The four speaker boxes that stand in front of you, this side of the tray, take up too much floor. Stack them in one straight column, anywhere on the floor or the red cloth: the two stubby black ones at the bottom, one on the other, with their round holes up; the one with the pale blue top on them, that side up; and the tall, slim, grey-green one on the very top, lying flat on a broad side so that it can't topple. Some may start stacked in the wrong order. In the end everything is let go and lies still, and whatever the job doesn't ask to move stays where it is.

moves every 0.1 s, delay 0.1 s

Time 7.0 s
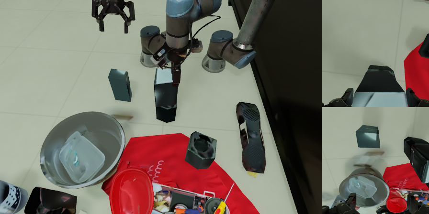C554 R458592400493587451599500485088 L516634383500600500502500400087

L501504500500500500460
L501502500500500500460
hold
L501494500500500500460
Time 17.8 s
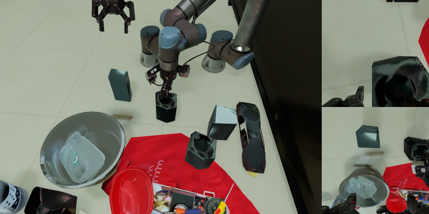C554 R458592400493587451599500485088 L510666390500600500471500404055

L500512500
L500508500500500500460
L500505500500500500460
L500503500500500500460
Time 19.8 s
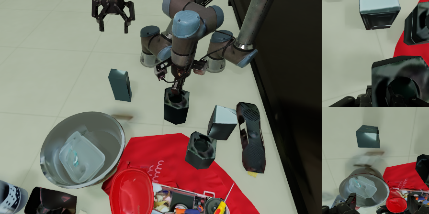C554 R458592400493587451599500485088 L522642370500600501462500408027

L529460451500506500490
L530460450500505500490
L530461450500506500490
L528463453499505500490
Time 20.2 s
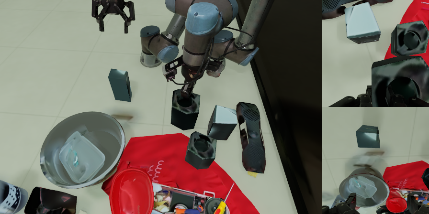C554 R458592400493587451599500485088 L529631357500600501457501410027

L526466456499505500490
L519476468499503500490
L513484479
L508491488
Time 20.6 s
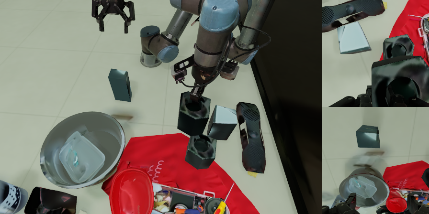C554 R458592400493587451599500485088 L535623347500600500453500412027

L504495494
L502497497
L501498499
hold
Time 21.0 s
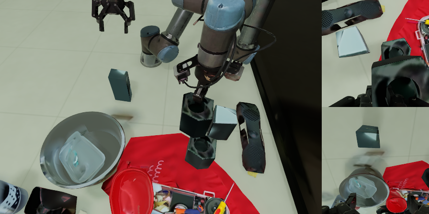C554 R458592400493587451599500485088 L536622345500600500453500412027

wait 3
L503502496
L506503491
L509503487
L511505483
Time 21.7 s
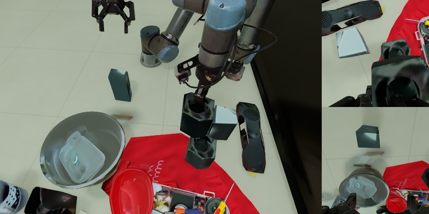C554 R458592400493587451599500485088 L537622344500600500453500412027

L512505481
L513506480
L513506480
L513507480
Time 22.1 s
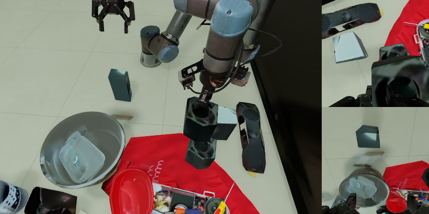C554 R458592400493587451599500485088 L540623340500600500453500412027

L513509480
L513510481
L512511481
L511513483
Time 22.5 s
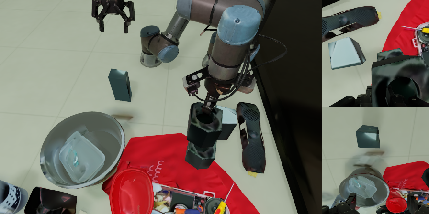C554 R458592400493587451599500485088 L543625336500600500453500412027

L510515484
L510517485
L507514489
L506517492
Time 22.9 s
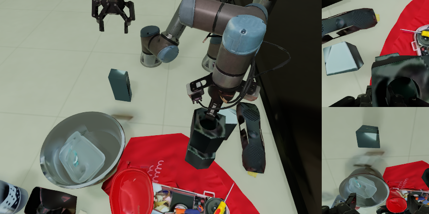C554 R458592400493587451599500485088 L546628332500600500453500412027

L504519494
L503518496
L502518497
L501518498
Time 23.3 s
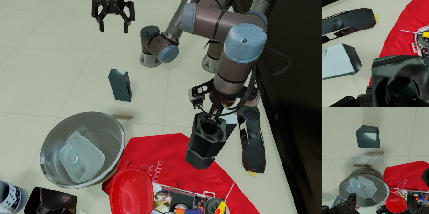C554 R458592400493587451599500485088 L547632330500600500453500412027

L501516499
L500514500
L500510500501500500529
L500507500501500500529
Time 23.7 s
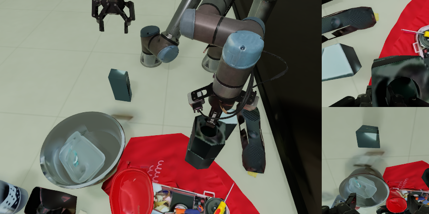C554 R458592400493587451599500485088 L547635330500600500453500412027

L500505500501500500529
L500503500500501500529
L500496500500501500528
L500489500500500500512
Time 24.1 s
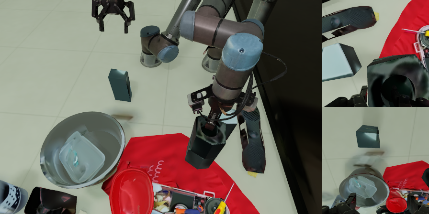C554 R458592400493587451599500485088 L547636330500600500453500412050

L503476502500498500532
L506464504500496500532
L518455511500489500532
L529448518500484500532
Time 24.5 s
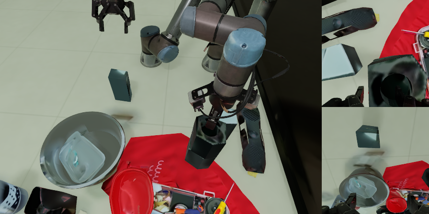C554 R458592400493587451599500485088 L548632330500600500454500411060

L539448525500480500523
L545449530500478500508
L542457528500480500500
L538465526500482500500
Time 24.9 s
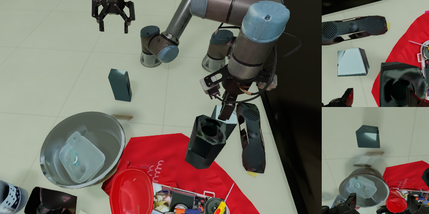C554 R458592400493587451599500485088 L556620335500600501467501405088

L527476518500488500500
L517485512500492500500
L510492507500496500500
L505496504
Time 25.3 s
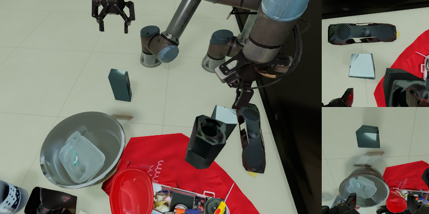C554 R458592400493587451599500485088 L563613340500600501479501402088

L503498502
L502499502
L501499501
hold
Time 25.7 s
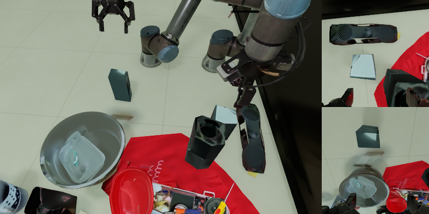C554 R458592400493587451599500485088 L564613341500600501480501402088

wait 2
L503508501
L511532503
L522564507
L534594515
L543613525
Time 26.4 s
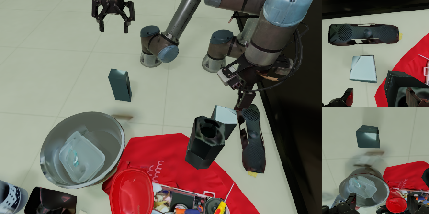C554 R458592400493587451599500485088 L566620341500600501480501402088

L536592523
L536588529
L529568526
L521548520
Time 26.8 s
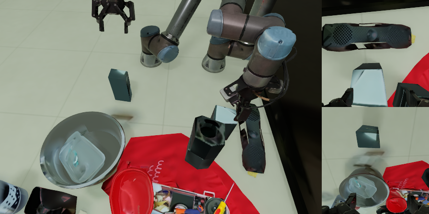C554 R458592400493587451599500485088 L575643347500600501480501402088

L514530513
L507516507
L504508504
L502504502
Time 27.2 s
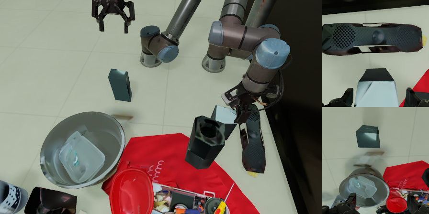C554 R458592400493587451599500485088 L579652351500600501480501402088

hold
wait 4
L500505501499499500500
L501511502
L501514502
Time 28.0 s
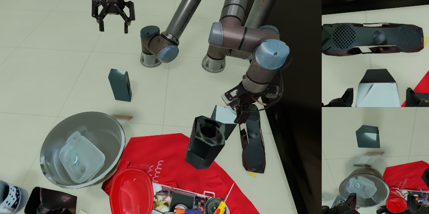C554 R458592400493587451599500485088 L580653351500600500480500402088

L501516502499498500500
L501515501
L501513501
L500512500
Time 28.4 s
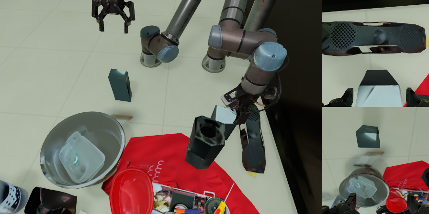C554 R458592400493587451599500485088 L580657352500600499481499402088

L500511500
L500511500
L500511500
L500513500
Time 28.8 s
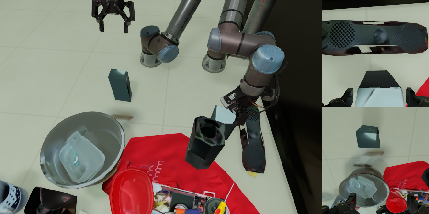C554 R458592400493587451599500485088 L580659352500600499482499402088

L500515500
L500516500
L500516500
L500513500
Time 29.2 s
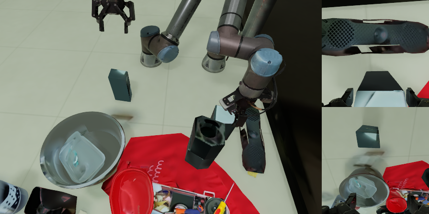C554 R458592400493587451599500485088 L580662352500600499482499402088

L500511500
L500507500501500500460
L500504500501500500460
L500503500501500500460
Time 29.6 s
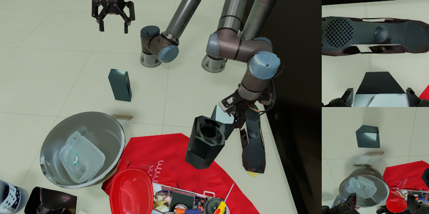C554 R458592400493587451599500485088 L580664352500600499482499402088

hold
L500494500500500500460
L500486500500500500460
L500471500500500500460
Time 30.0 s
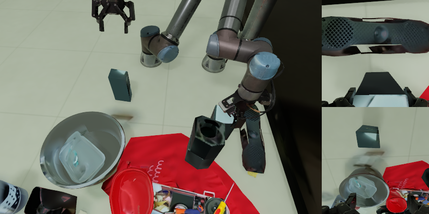C554 R458592400493587451599500485088 L580665352500600500482500402081

L499456499
L499439499
L499426499
L500416500
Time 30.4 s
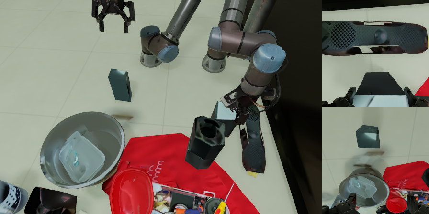C554 R458592400493587451599500485088 L580656352500600500482500402081

L500410500
L500430501
L500428501
L500426501
